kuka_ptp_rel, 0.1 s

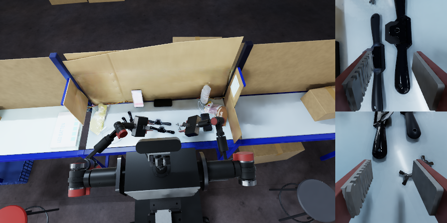R joints 117 -80 -96 -85 53 90 -60, 399 -138 62, 21 68 -71, 96 -29 0, 38. L joints -106 -78 140 -109 -32 66 62, 421 78 74, 25 -66 -71, -82 25 -52, 38. Camera -181 -31 1321, 50 -1 -86, -6 -100 -2

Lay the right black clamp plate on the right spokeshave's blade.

R: PTP_REL {A1 -0.09, A2 0.46, A3 0.40, A4 -0.05, A5 0.54, A6 0.34, A7 -0.32}
R: GRIP(37.3)
L: PTP_REL {A1 0.25, A2 0.84, A3 -0.51, A4 -0.50, A5 -0.99, A6 -0.13, A7 0.64}
L: GRIP(37.4)
